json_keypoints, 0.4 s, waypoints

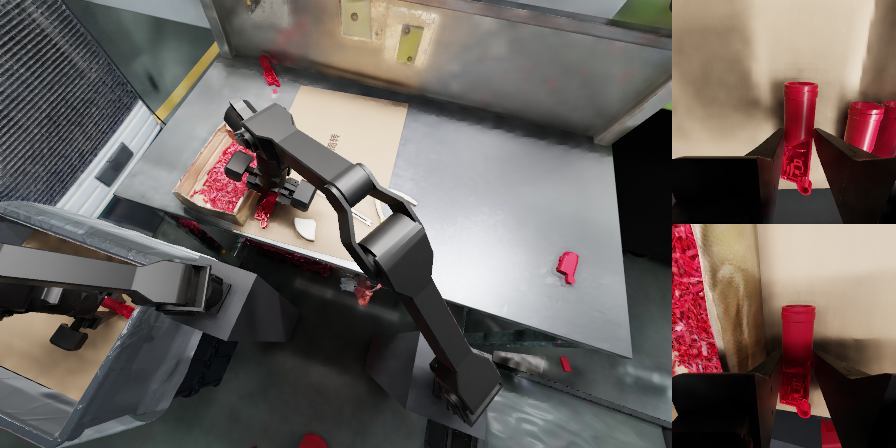R 246 216 191, -1 24 -97, -4 -97 -23, 24. L -103 523 35, 1 -2 -100, 100 -3 1, 23. Camera -3 -26 737, 38 13 -91, 32 -95 0
{"right": {"points": [247.5, 187.8, 308.1, 247.1, 237.2, 196.6, 245.4, 194.8, 186.3]}, "left": {"points": [-103.4, 524.8, 155.1, -81.2, 522.0, 35.2, -124.1, 523.4, 34.9]}}

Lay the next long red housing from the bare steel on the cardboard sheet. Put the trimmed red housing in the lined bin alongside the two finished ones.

{"right": {"points": [246.9, 187.2, 301.7, 246.2, 229.9, 188.6, 245.0, 201.3, 181.7]}, "left": {"points": [-102.7, 524.1, 150.6, -87.2, 521.6, 30.6, -117.5, 522.5, 30.5]}}
